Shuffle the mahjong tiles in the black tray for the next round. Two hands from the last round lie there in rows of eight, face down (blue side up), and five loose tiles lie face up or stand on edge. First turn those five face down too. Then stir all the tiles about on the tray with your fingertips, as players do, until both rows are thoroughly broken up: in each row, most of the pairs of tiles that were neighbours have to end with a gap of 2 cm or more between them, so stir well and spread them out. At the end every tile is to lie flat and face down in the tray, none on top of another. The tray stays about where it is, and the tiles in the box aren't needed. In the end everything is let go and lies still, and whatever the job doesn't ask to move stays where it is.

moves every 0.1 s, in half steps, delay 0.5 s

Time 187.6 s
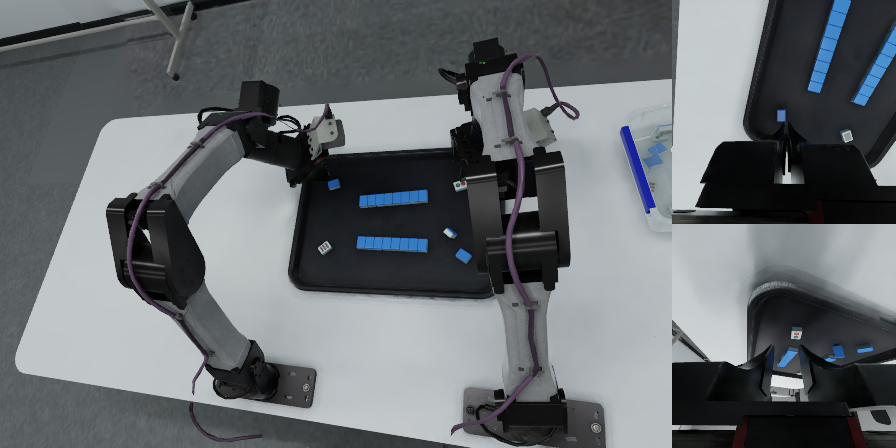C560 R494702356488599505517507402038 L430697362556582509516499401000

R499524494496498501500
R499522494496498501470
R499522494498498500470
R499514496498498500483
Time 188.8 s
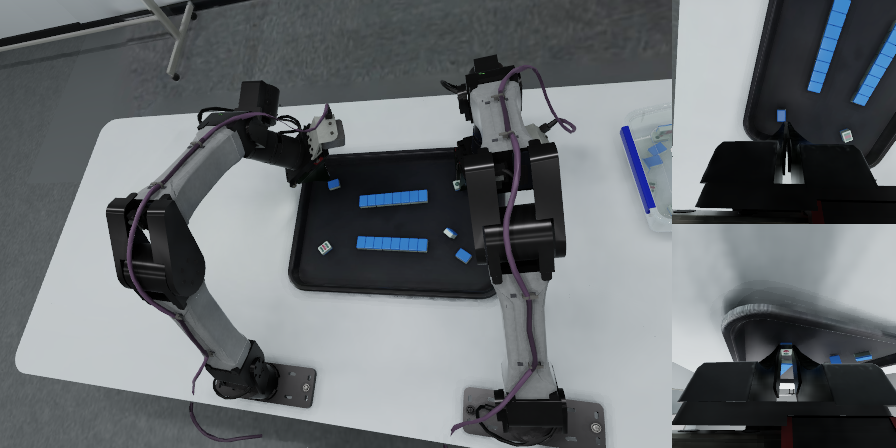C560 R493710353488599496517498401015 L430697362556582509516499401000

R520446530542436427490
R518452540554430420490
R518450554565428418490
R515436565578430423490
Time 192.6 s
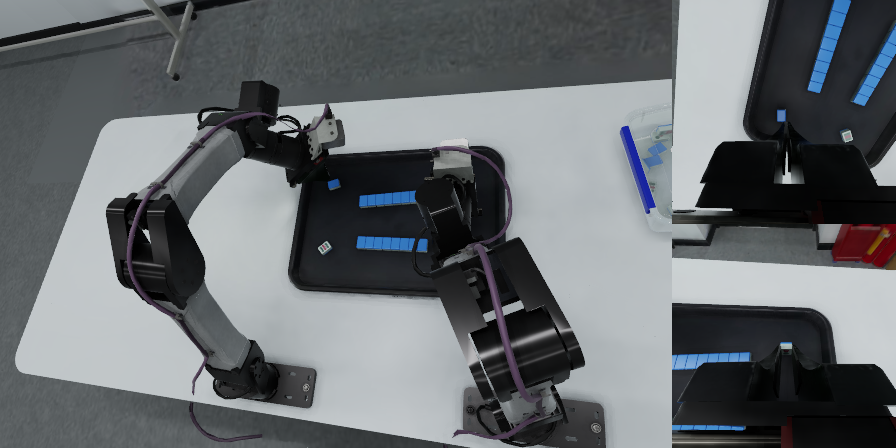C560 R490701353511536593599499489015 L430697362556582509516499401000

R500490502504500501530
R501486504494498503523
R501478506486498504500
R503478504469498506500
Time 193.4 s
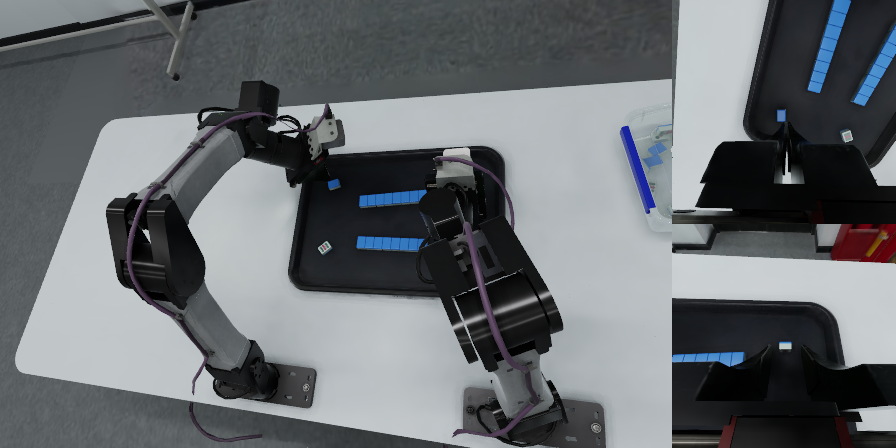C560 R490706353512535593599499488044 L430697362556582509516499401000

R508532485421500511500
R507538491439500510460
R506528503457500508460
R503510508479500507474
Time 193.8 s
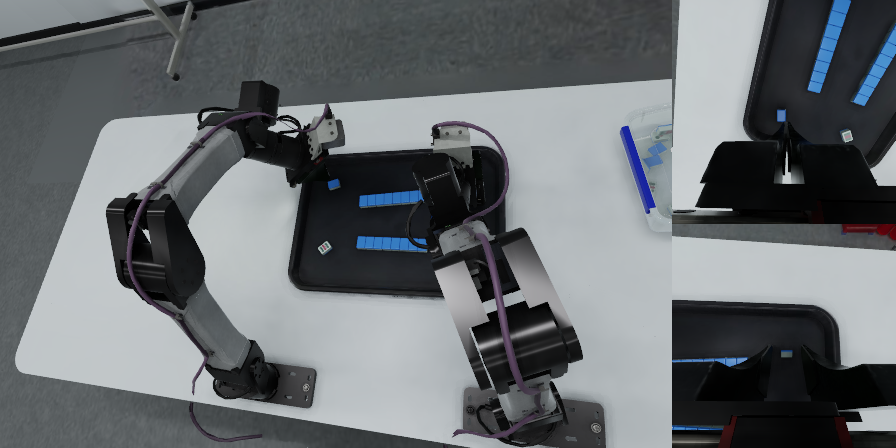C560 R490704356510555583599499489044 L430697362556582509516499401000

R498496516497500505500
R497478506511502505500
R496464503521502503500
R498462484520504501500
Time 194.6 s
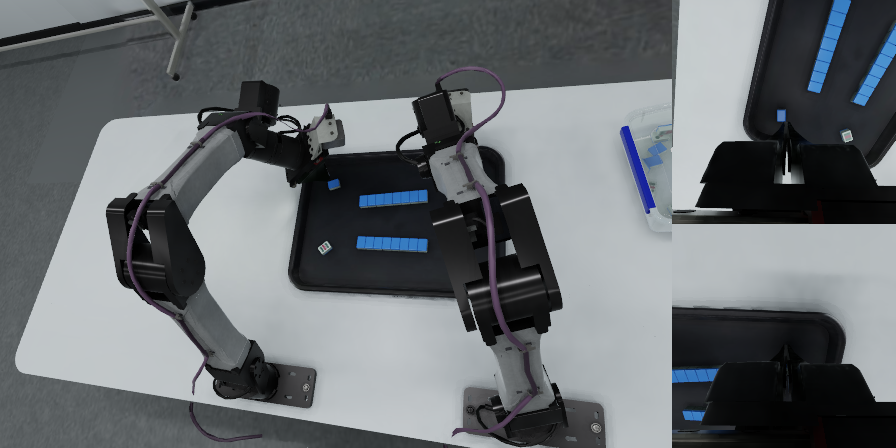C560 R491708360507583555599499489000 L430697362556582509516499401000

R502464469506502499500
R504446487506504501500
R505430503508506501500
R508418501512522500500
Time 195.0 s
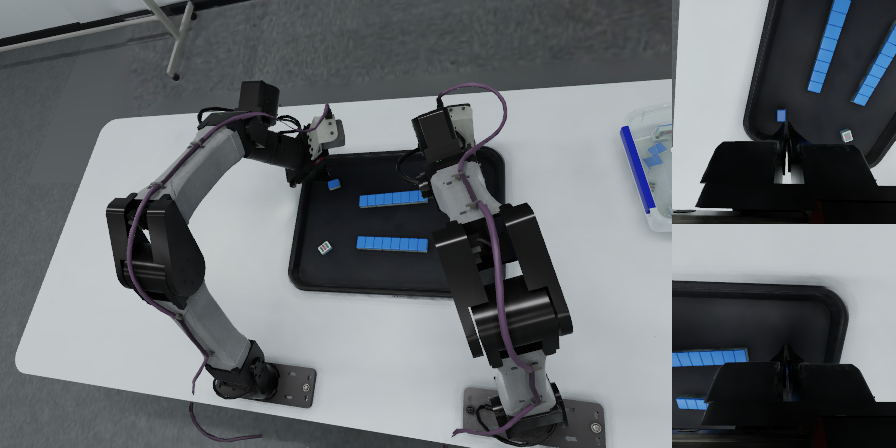C560 R490707352507583555599499489000 L430697362556582509516499401000

R510410501516538500500
R517428477514564500540
R523450459512584500540
R523474446510596497534
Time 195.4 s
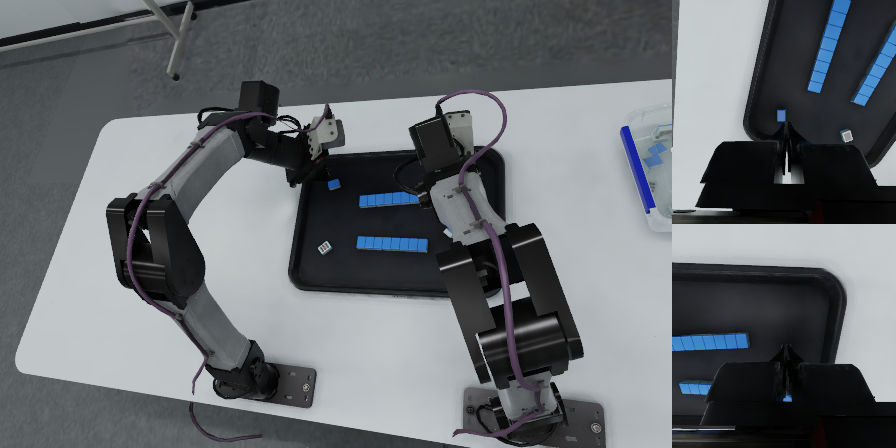C560 R490704347507584554599499488000 L430697362556582509516499401000

R520488443507600493507
R516484453511590492500
R513488464511578494500
R513492478509554495500
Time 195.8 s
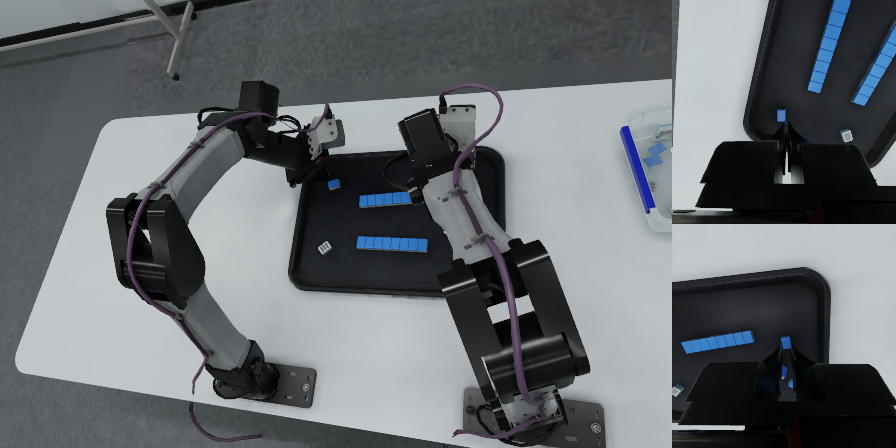C560 R490697345517583553596499471025 L430697362556582509516499401000

R513494490509534495500
R509500493504516497500
R505506489500506500500
R505506489
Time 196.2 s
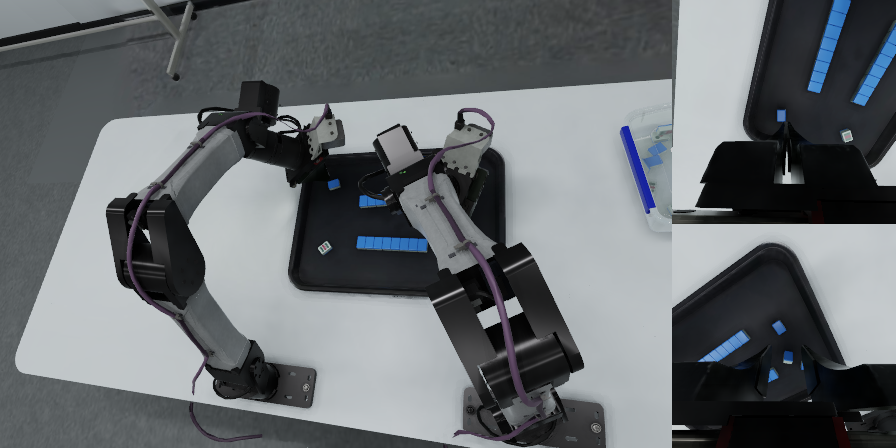C560 R490696337538582542576499435045 L430697362556582509516499401000

R505506489
R505506489
R505506489
R505504491
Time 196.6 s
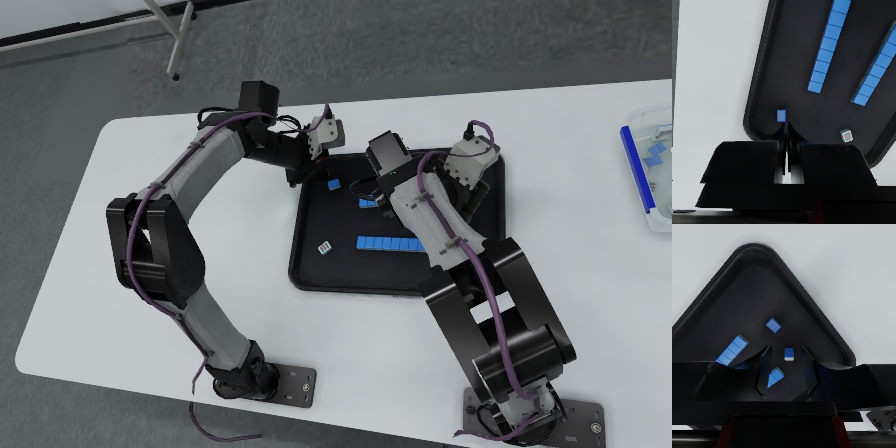C560 R490697335544582537564500423045 L430697362556582509516499401000

R503502494
hold
hold
hold
hold
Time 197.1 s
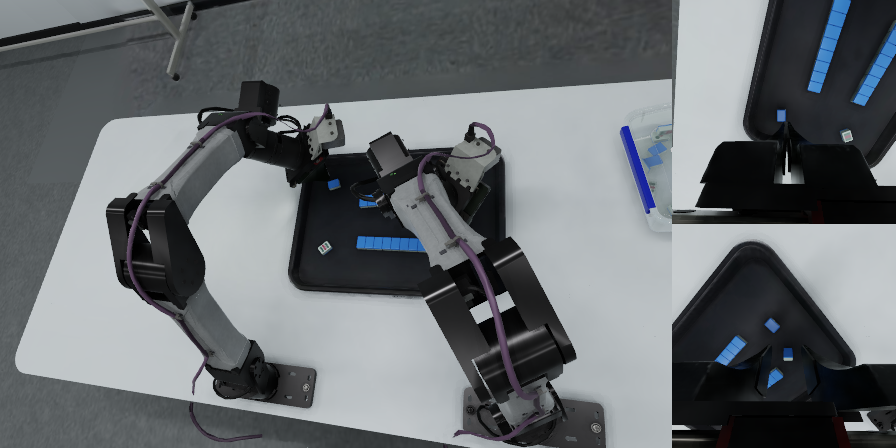C560 R490698334545582537564500423045 L430697362556582509516499401000

R504500514504500499460
R508504529508498501460
R511516535510498501473
R513528537508496501500
R516538530506498501500
R514542526
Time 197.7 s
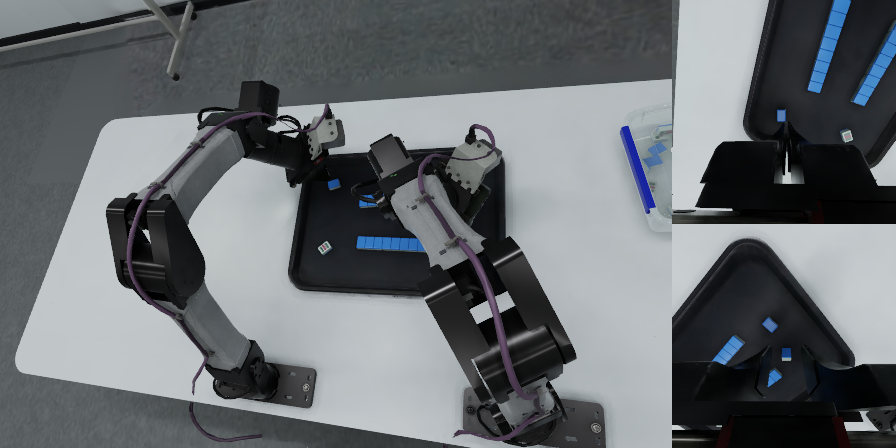C560 R490698333545582536564499423036 L430697362556582509516499401000

R502534518
R494526515
R490510499502502500500
R490500485500504498500
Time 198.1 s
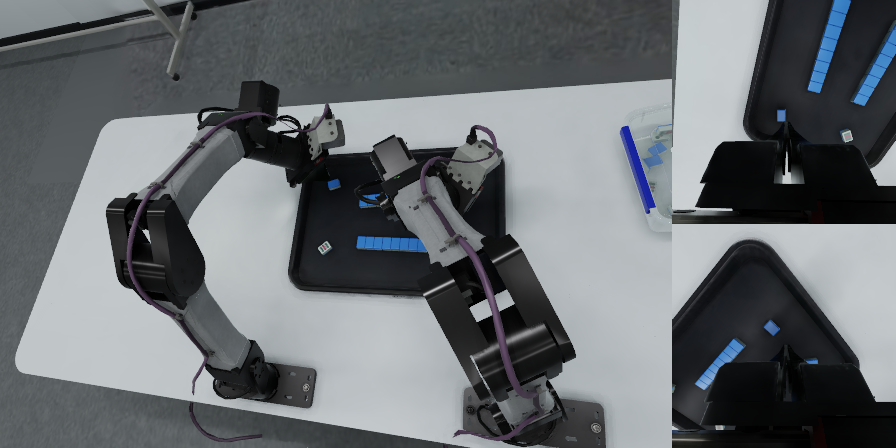C560 R491701335544581538564500423000 L430697362556582509516499401000

R480490474501504496500
R477482467505506495500
R475476463505506495500
R475470465505504495500
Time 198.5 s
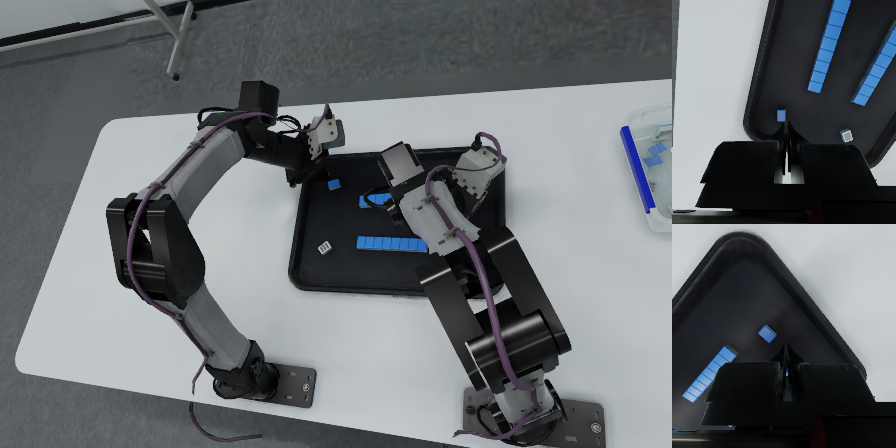C560 R492705335545581537564500423000 L430697362556582509516499401000

R475456483508504499500 L497496492501494506500
R477450497508502503500 L496492484499486510500
R489442506506502503500 L485498468500472526500
R495436511507500505500 L480506458500460540500
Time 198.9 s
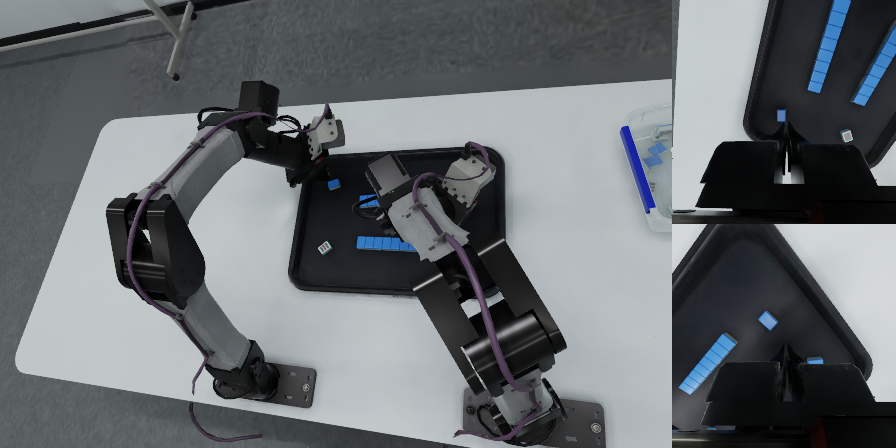C560 R487706331545581537564500423000 L430697362556582509516499401000

R511422505503494504500 L469516422490448560538
R522410497500488502500 L456520399484438575538
R546400480494472501540 L464520398480436577527
R569398462490462499540 L474516401478438578500
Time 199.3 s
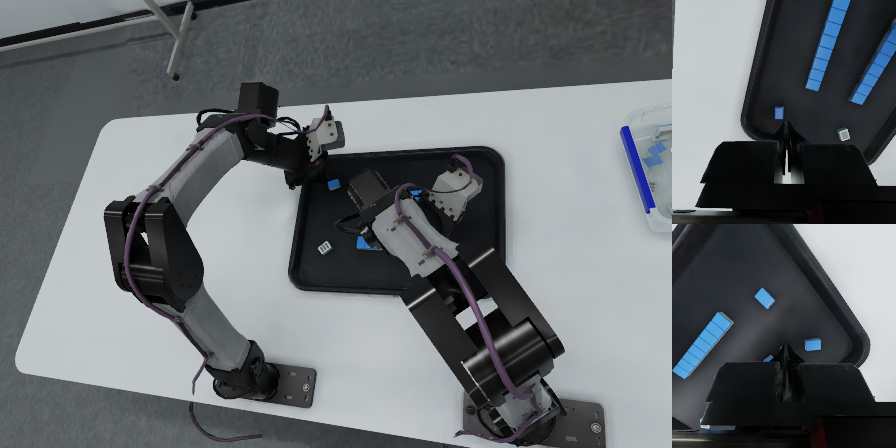C560 R482704326545581537565499424000 L429696360554584509519499402000

R594394449490448499540 L483514422480450561500
R607398439490436497540 L490514441484462547500
R609402442493428495540 L480516470488476530500
R605400453497422496525 L472518488491488519500
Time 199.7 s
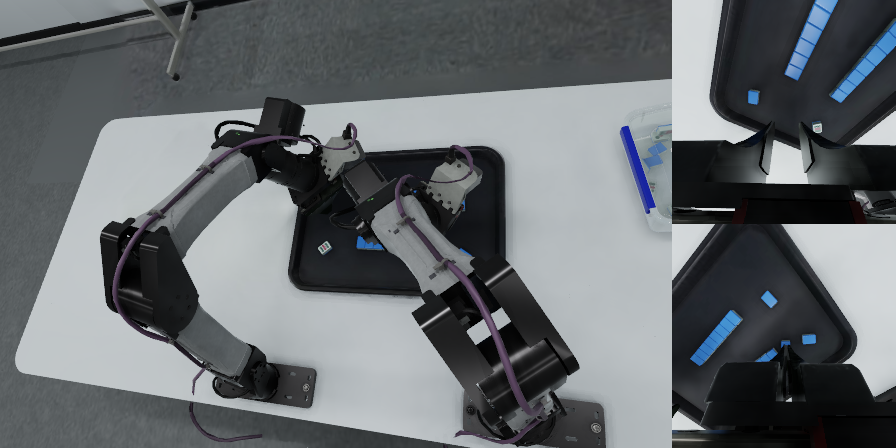C560 R483695326543582539567501426006 L428697347528595512537501407037

R594420461499422494507 L473516498494494515500
R583430472501422494500 L477514497494496513500
R578438481505424493500 L477516497494496513500
R583442485509428493500 L479514497494496513500
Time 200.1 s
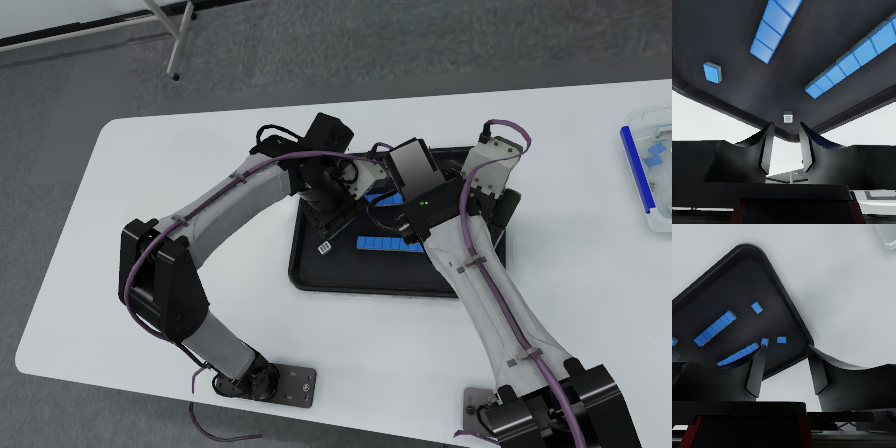C560 R498678320534582546579502439071 L430699334503600506553503415038

R587462484507436495500 L479514497494496513500
R591476483504442497500 L479514497494496513500
R572482492504454499500 L479516497494496513500
R554482497506464499500 L479514497494496513500
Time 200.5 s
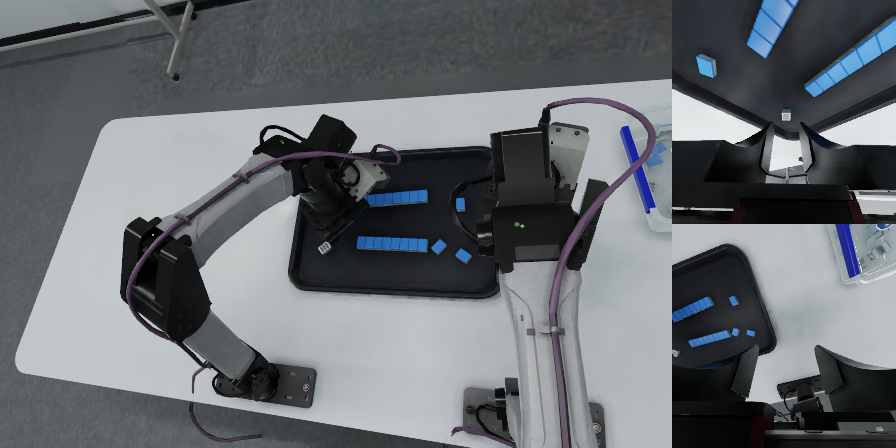C560 R518668311522584550592500460086 L429699333501600505555504416038

R528492496506480499500 L482512499495496511500
R515502494502494500500 L484508498497496508500
R508500499 L486508498497496508500
R506500501 L486508498497498506500
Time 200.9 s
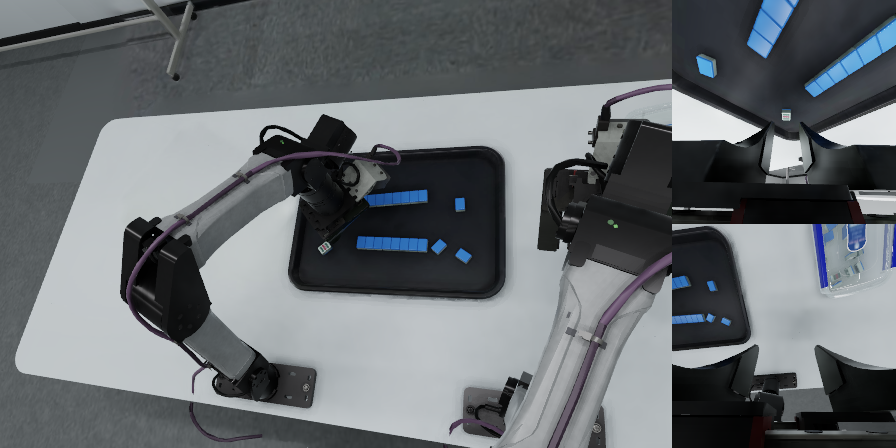C560 R535666305512586550597500477086 L429699333501600505555504416038

R506498503 L486508498497498506500
R506498503 L488508498497498506500
R506498503 L488508498497498506500
R506498503 L488508498497498506500
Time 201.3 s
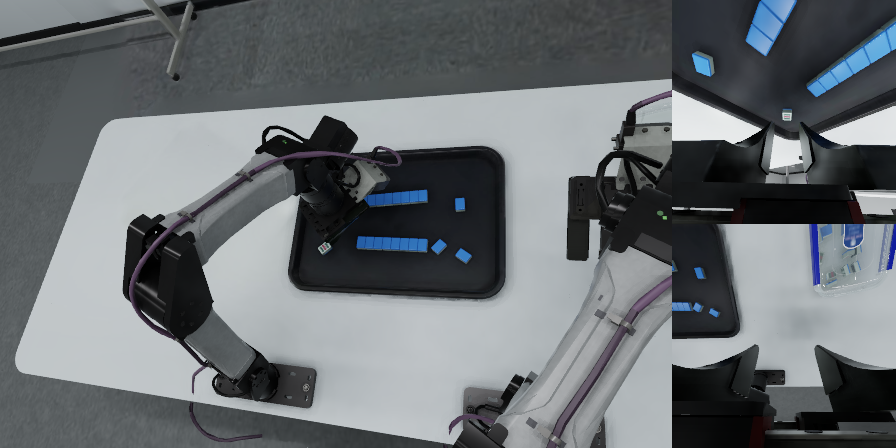C560 R540667303508587548599500483086 L428700333499600504555504416038

R506498503 L488508498497498506500
R506498503 L488508498497498506500
R507498505 L488508498497498506500
R503498506 L490508497497498506500
R501498508 L492506497497498506500
R501498508 L494504497
R501498508 L495500497
R501498508
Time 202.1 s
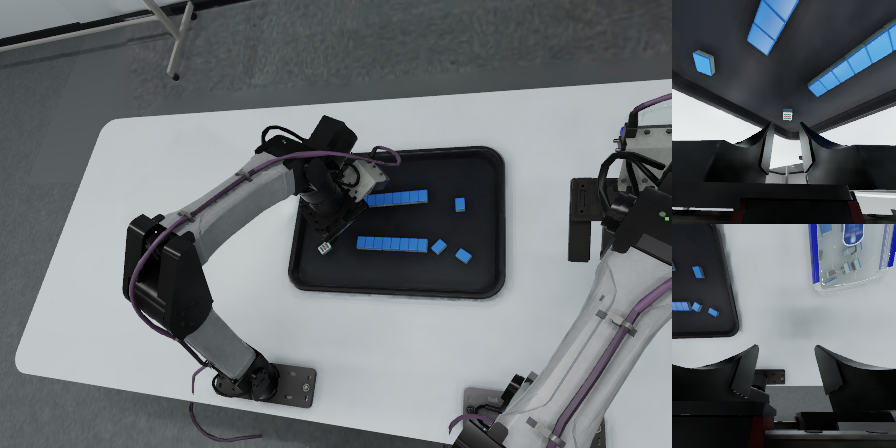C560 R540667302508587548598500483086 L428700334499600504555504417038

R501498508
R501498508 L497508496496500503500
R501498508 L495518497492500503500
R501498506 L491530493489498506500
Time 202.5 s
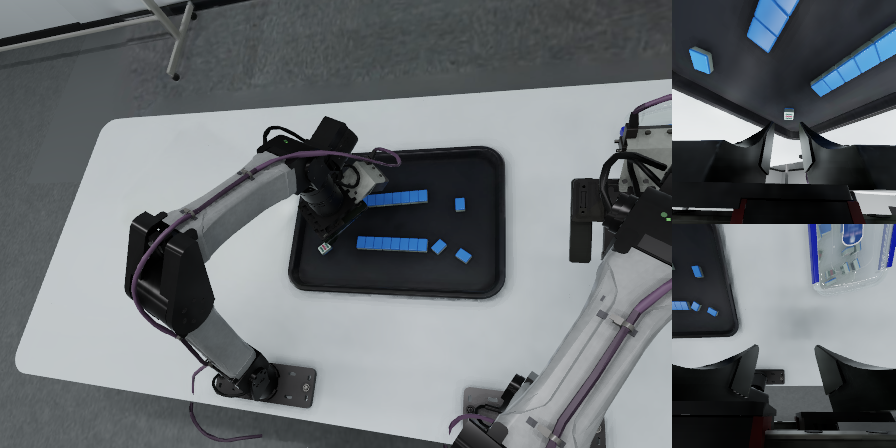C560 R540667302508587548599500483086 L427701333496600503555505417038

R503496506 L487538492487498508500
R503498506 L488538489487500508500
R503496506 L490536489487500508500
R505496505 L493528491491500505500
R505496505 L495522491493500505500
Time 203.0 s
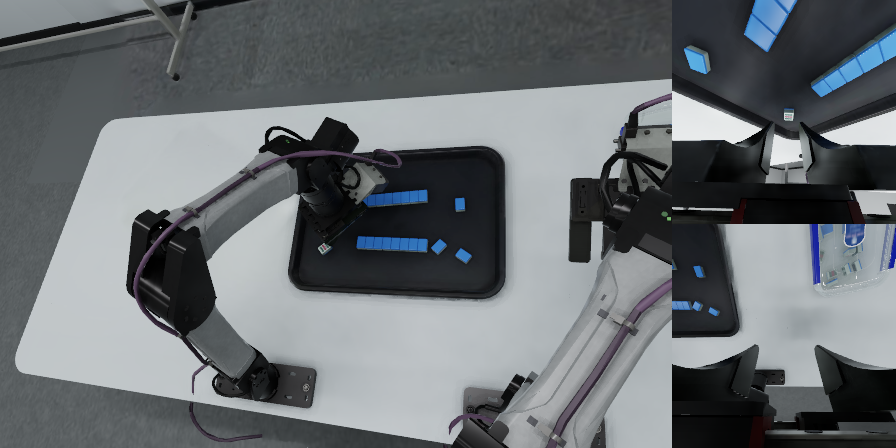C560 R540667302507587548599501484086 L426702333495600501555504417038

R505496505 L497514492494500503500
R503496506 L497514492494500503500
R503496506 L495516493494500503470
R503496504 L497514492494500503470
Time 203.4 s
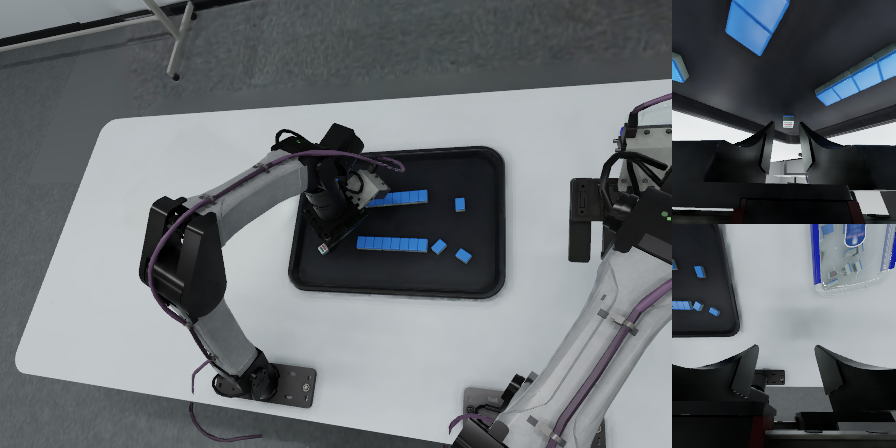C560 R540667303507587549599501484086 L425707332491599495556501417038

R503496504 L497508494496500503483
R503496504 L497504496498500500493
R503496504 L497490494496502501493
R503496504 L497474494496502501493
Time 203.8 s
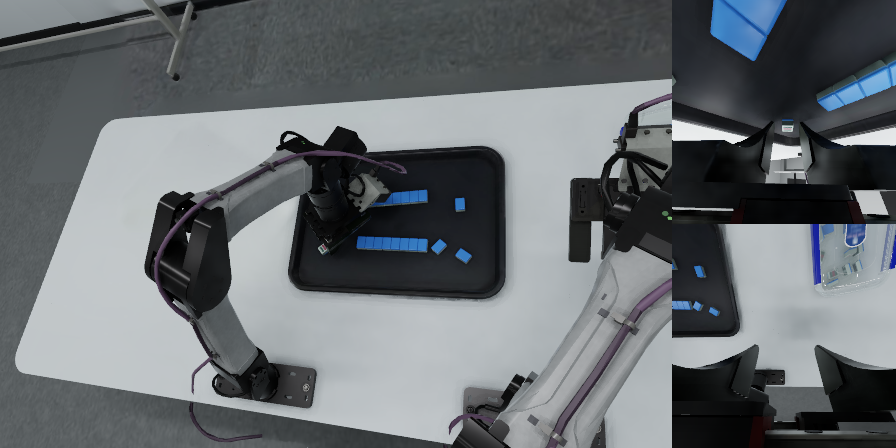C560 R540667303507587548599501484086 L424710331489599492556500417031

R503496504 L502438498501504494490
R503496504 L510402503508504487490
R503496504 L525396509521514465490
R503496504 L538400511531522445490
L551424517546538421490
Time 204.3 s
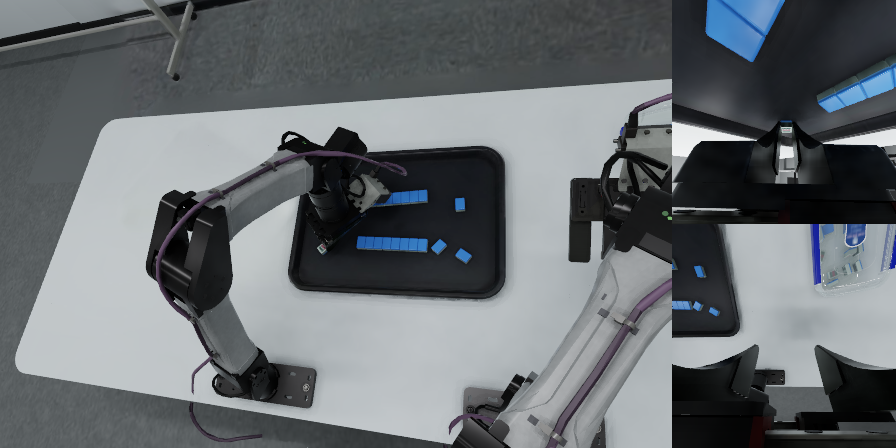C560 R540667303507587548599501484086 L424710331489599491556499417016

L565450531560550405490
L567462533564560392490
L572452537569566385490
L569448533565566386490
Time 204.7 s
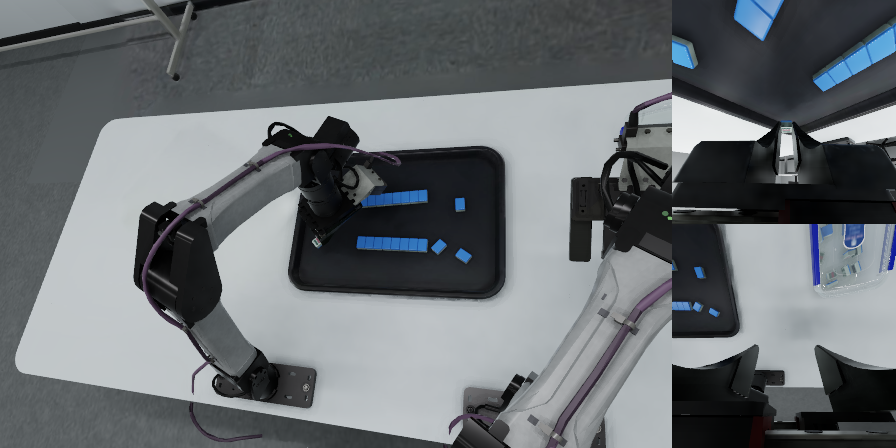C560 R540667303507587549599501484086 L425700332495600497555501416016

L566444523562566391490
L557460514550558396490
L543476504542552397490
L533486504535542406490
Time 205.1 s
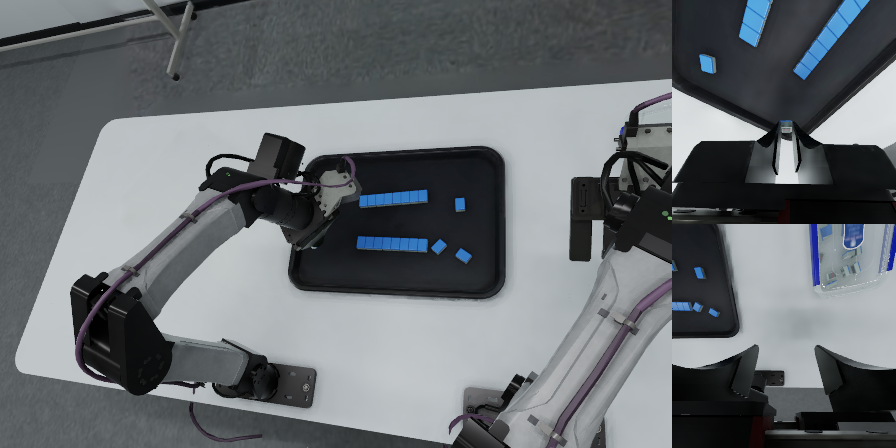C560 R540667303507587549599501484086 L425695329527596511544498410016

L523492505531532415490
L518486516533524435490
L513482522532516453490
L510484513523510475490
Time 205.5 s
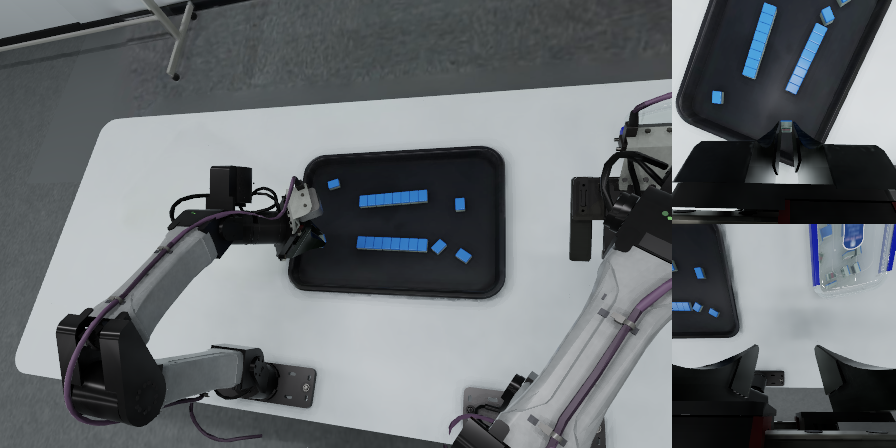C560 R540667303507587549599501484086 L427695329574566516523497403016

L506488503511504488490
L506484501507502493490
L508482501507502491490
L508482501507502491490
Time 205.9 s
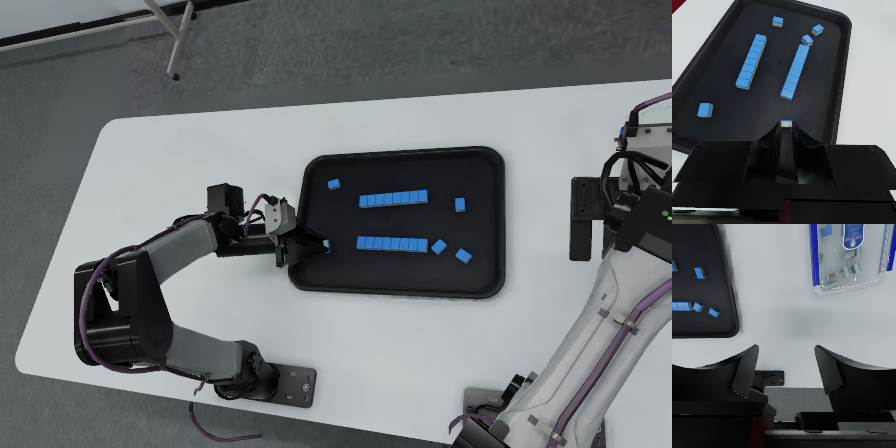C560 R540667303507587549599501484086 L427701329592539509512494401015

L508482501507502491490
L508482501507502491490
L508482501507502491490
L508482501505502491490
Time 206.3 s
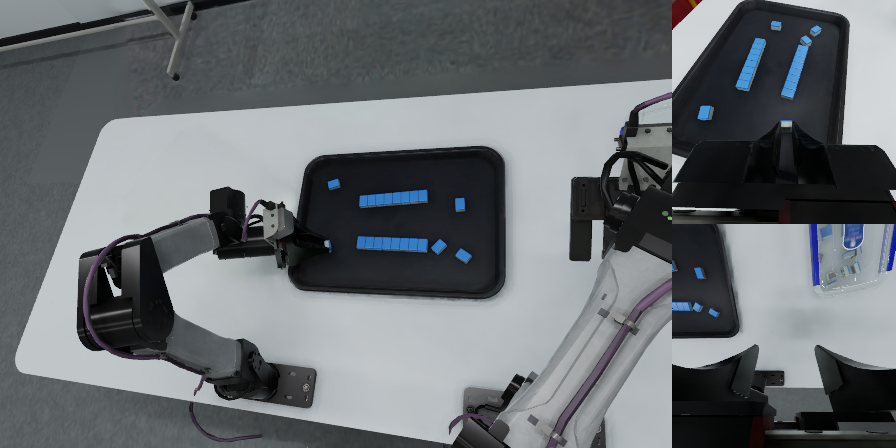C560 R540667303507587549599501484086 L427702329593535509510497401015

L506484501505502491490
L506486501503502494490
L504488501503500495490
L504488501
L504488501
L504488501
L504490501
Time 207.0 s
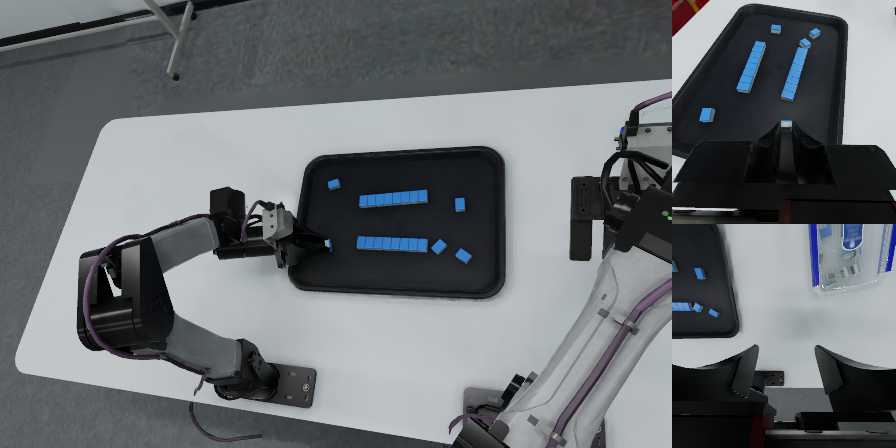C560 R540667303507587549599501484086 L427702329594534508510498400015

L504490501
L504490501
L504490501
L504490501
L504490501
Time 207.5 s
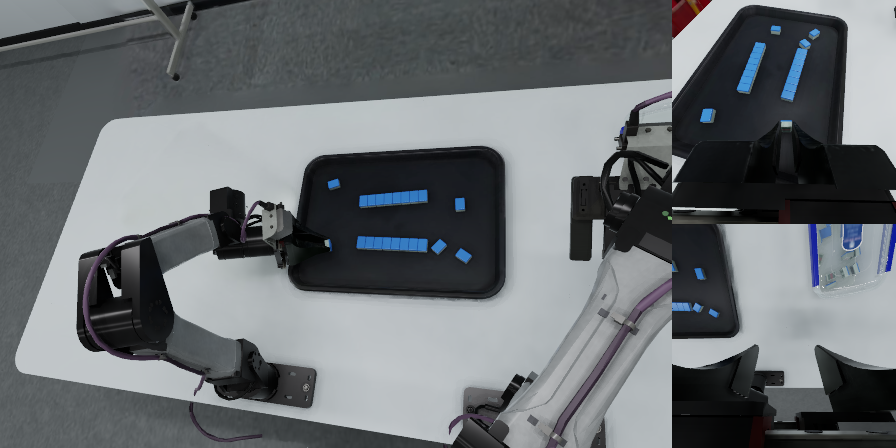C560 R540667303508587549599501484086 L427701329594534508509499400015

L504492501
L502494502
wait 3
L499504510506500499490
L500510516512500500490
L500516516512502498490
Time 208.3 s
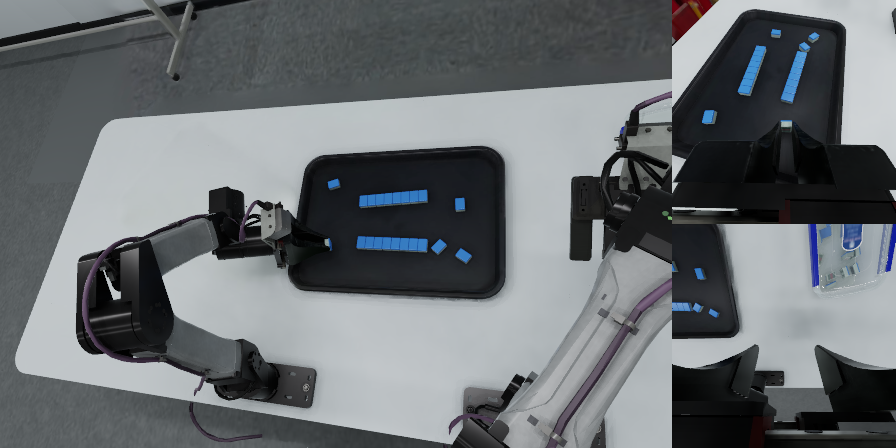C560 R540667303508587549599501484086 L428700329594533509510499400015

L502522514510502497490
L501528510504502499490
L499530506
L498524498498500502529
L499518492492500503529
L502508500496498513523
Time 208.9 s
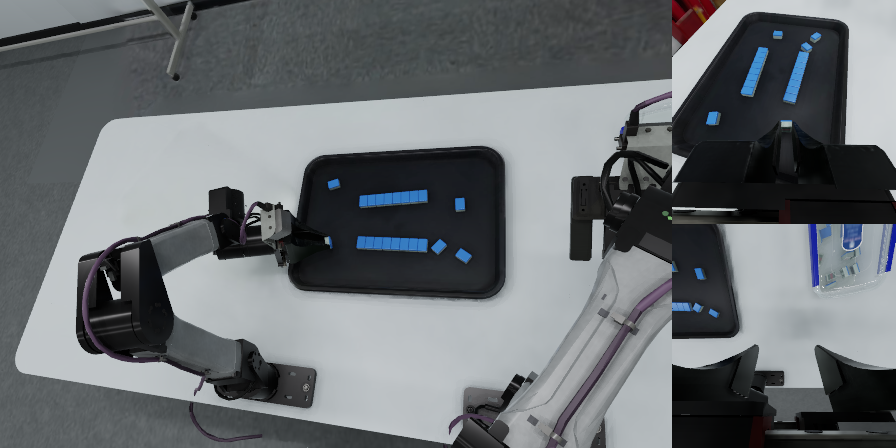C560 R540667303508587549599501484086 L428701330594532510510502400015

L503502508501498522500
L501492524504492540500
L504484540505488554500
L502496530495484569500
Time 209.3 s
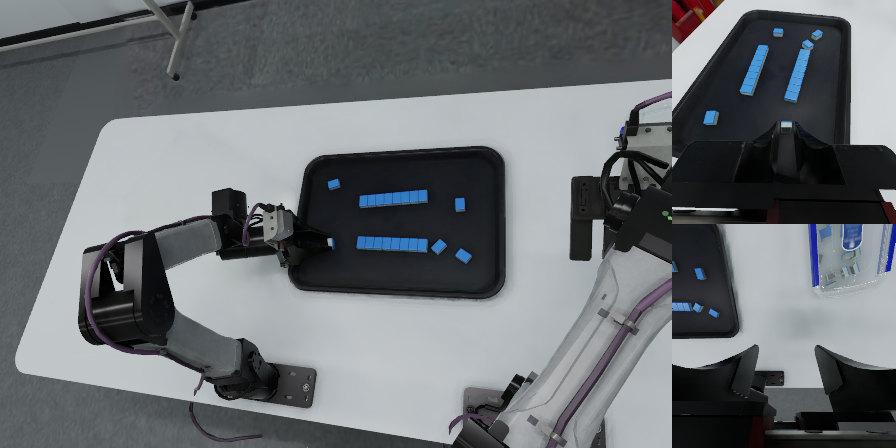C560 R540667303508587549599501484086 L428703330595531510509502400032

L499506522489480578500
L500524516487480581500
L499538510485482581500
L498540512489486566460
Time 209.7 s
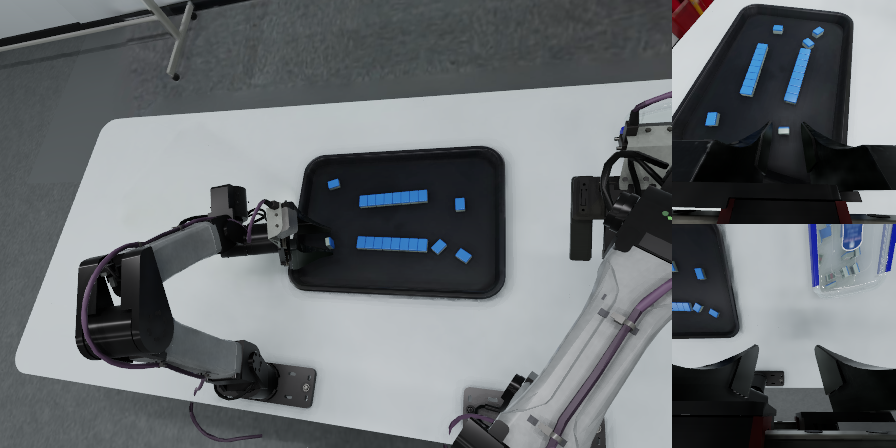C560 R540667303508587549599501484086 L429701330592539510510503401044

L499538518493490553460
L495536519499492535475
L497530521505496522500
L481514507504500512500
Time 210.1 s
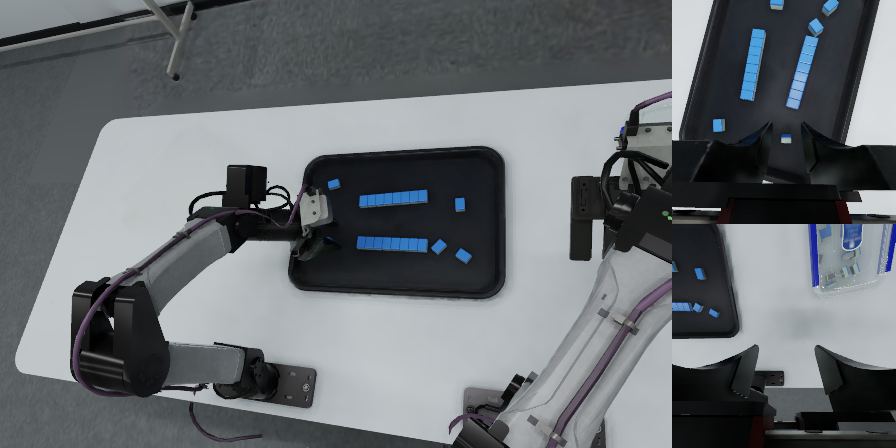C560 R540667303508587549599501484086 L435700331575565510509504401044

L466506491501504506500
L449506485499506506500
L437506480499506506500
L437498484499506506500
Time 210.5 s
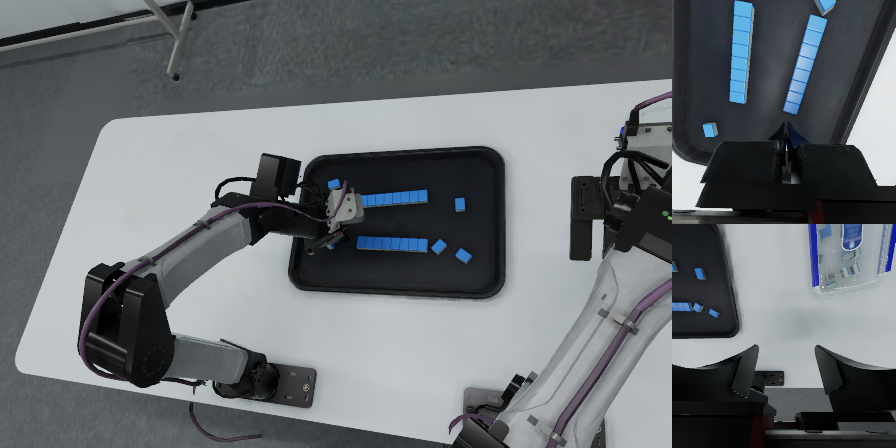C560 R540667303508587549599501484086 L437704331561579507510502400000

L439496484499506506500
L455484496503506504500
L467472507505504503500
L481468509505502505500
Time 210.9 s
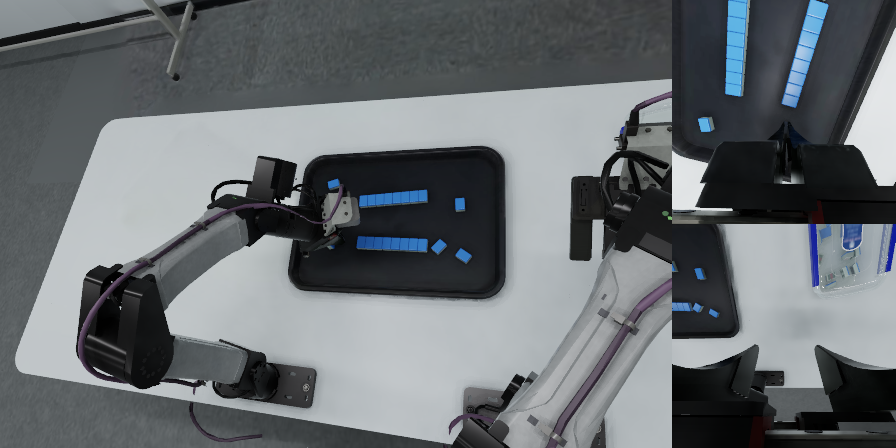C560 R540667303508587549599501484086 L433704330560580507510501400000

L488462514505498507500
L494462517504482514500
L494466517501466522500
L506482515498426531540
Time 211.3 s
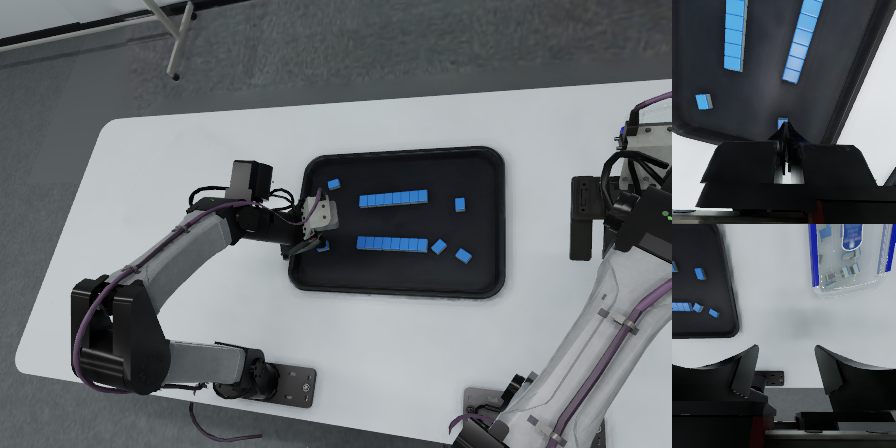C560 R540667303508587549599501484086 L425703329559580507511501401000

L520496515497392535540
L524504513495382539540
L518512514495382539525
L514512514495388539519
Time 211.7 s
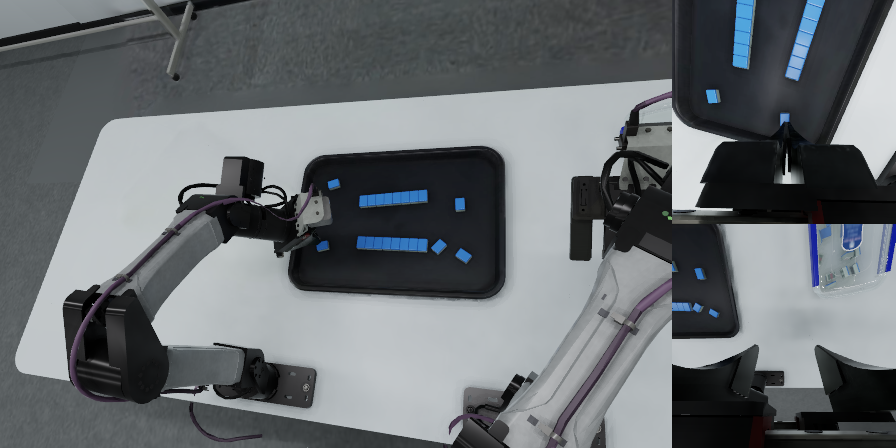C560 R540667303508587549599501484086 L424699330558581510514502401000

L521508517497392539507
L535504501486386546500
L544506480475378556500
L545506478468390547500
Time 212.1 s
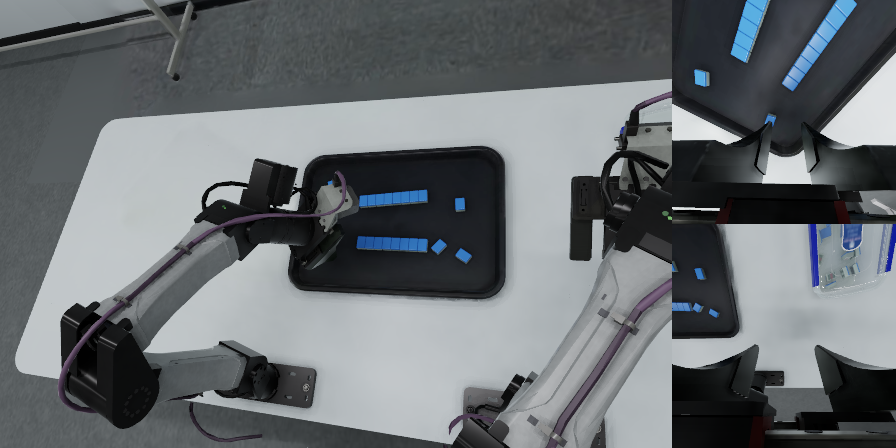C560 R540667303508587549599501484086 L430698325539590520547499412050

L535504477467404537500
L516502486475434524500
L516504496484458514500
L501526496489482512500
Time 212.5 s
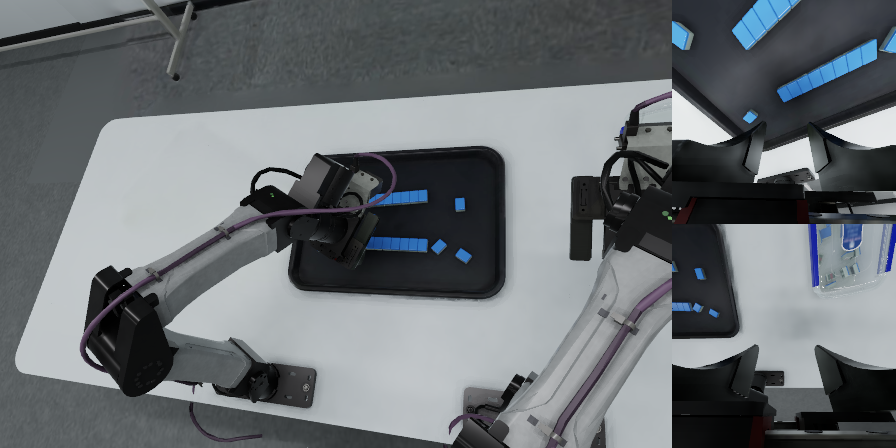C560 R540667303508587549599501484086 L440700323514597522582501443063

L492546497493494511500
L483548494494500513500
L479546493494502515500
L484536502498502512500
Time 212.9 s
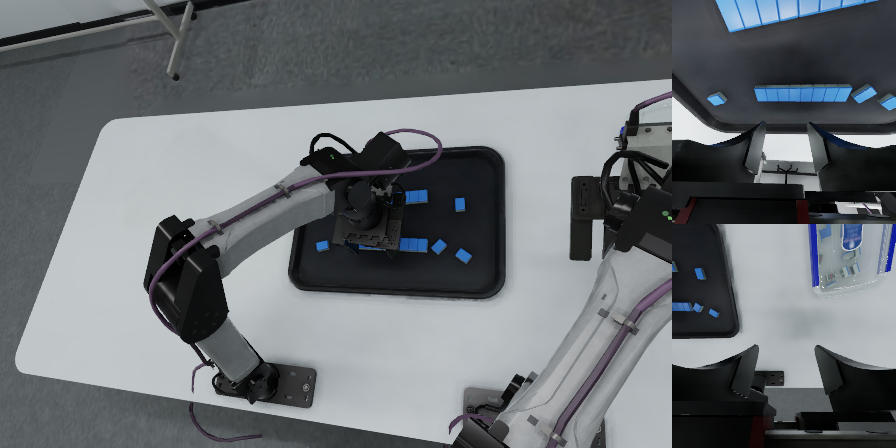C560 R540667303508587549599501484086 L450701321497600507598504480063

L487528508501502510500
L489524510503502510500
L489522512503502510500
L489522512503502510500
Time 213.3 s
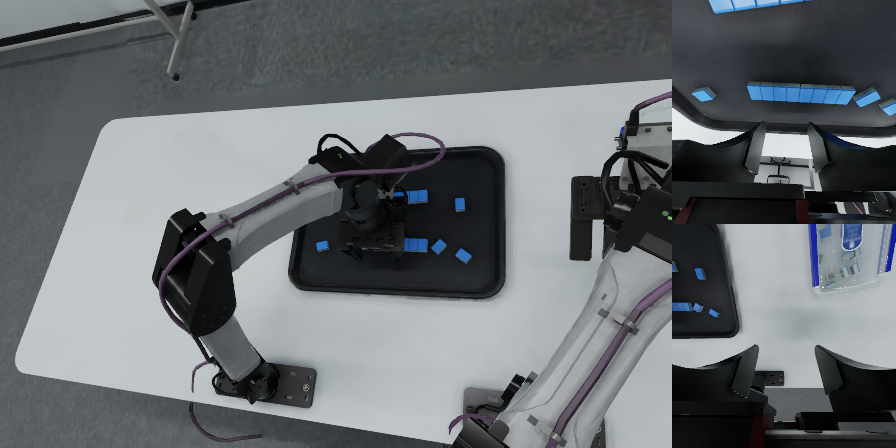C560 R540667303508587549599501484086 L450704319495600501599505484063

L489522512503502510500
L489522512503502510500
L489522512503502510500
L489520512503502510500
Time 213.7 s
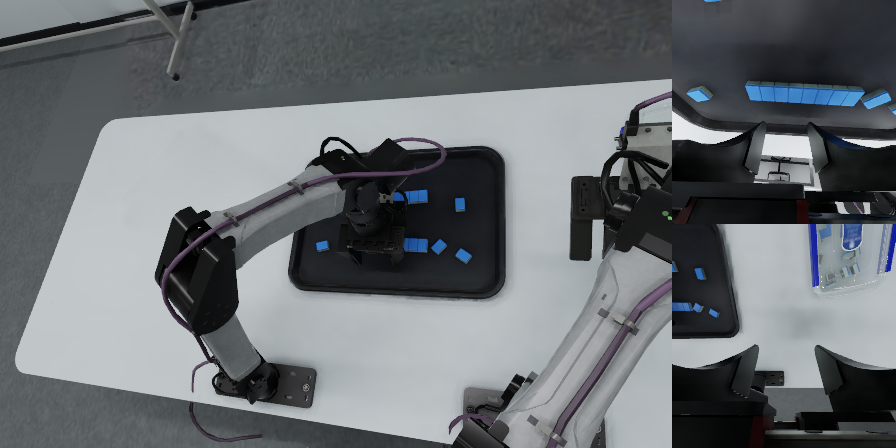C560 R540667303508587549599501484086 L449705318494600499599505484063

L491518511503502510500
L491510509505502507500
L491506511505502505500
L493506511505502505500
L491504509505502505500
L491504509505502505500
